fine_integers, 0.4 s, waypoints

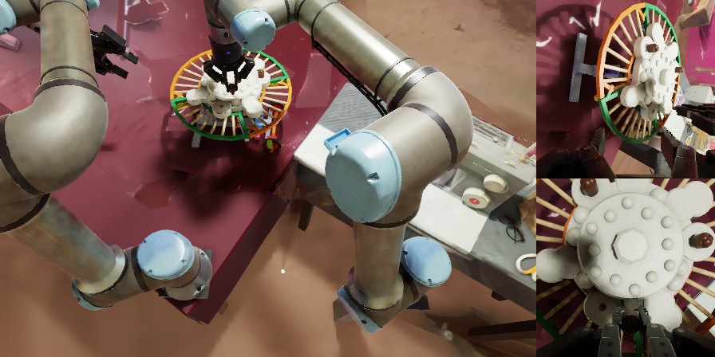R 455 173 292, 2 2 -100, 22 -98 -2, 20. L 460 439 351, 0 -71 -71, 7 -71 70, 60. Camera -198 44 975, 47 3 -88, 3 -100 -1
45488,17339,29228,-31028,-3386,-271,2043,45984,43916,35120,23564,831,-320,6021

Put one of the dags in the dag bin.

50815,489,28658,-30203,-8483,-145,0,45982,43917,35127,23563,833,-322,6076
